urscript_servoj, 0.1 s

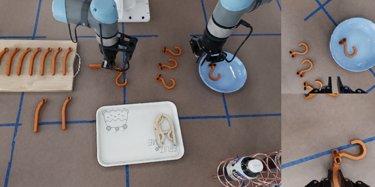R joints 23 -50 90 -87 104 2, 362 -55 20, 0 0 -100, 94 -34 0, 21. L joints -39 -110 -111 -89 -116 157, 421 281 127, 0 0 -100, 62 78 0, 17. Camera 857 -12 814, -41 8 -91, 7 100 6
servoj([0.3982, -0.8700, 1.5642, -1.5179, 1.8213, 0.0319]) # right
rq_move(194) # right
servoj([-0.6826, -1.9125, -1.9415, -1.5615, -2.0290, 2.7406]) # left
rq_move(207) # left

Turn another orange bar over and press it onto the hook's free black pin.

servoj([0.4591, -0.8981, 1.6775, -1.6163, 1.8618, 0.0855]) # right
rq_move(192) # right
rq_move(208) # left
